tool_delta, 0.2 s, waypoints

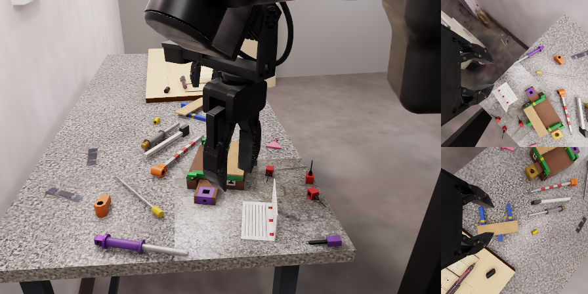R -55 419 1165, -14 97 -19, -75 2 66, 73. L 20 320 483, -1 100 1, 65 0 76, 61. Camera 499, 0 48 88, 100 0 0

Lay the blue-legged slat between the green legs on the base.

R489515504500501495500 L500500500500500500499
